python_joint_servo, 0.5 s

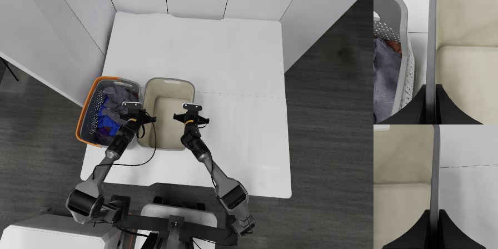R joints 39 121 -108 -37 49 60, 495 -34 220, 70 2 -72, -4 -100 -7, 5. L joints -15 101 -77 17 30 -29, 477 206 220, 68 -4 -73, -2 -100 3, 5. Camera 210 -37 1071, 25 2 -97, 8 -100 0
right.servo_j([0.678, 2.117, -1.888, -0.654, 0.859, 1.042])
right.gripper.move(0.005)
left.servo_j([-0.258, 1.765, -1.346, 0.301, 0.528, -0.504])
left.gripper.move(0.005)

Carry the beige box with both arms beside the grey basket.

right.servo_j([0.687, 2.166, -1.870, -0.703, 0.850, 1.112])
right.gripper.move(0.000)
left.servo_j([-0.240, 1.784, -1.276, 0.307, 0.426, -0.518])
left.gripper.move(0.000)
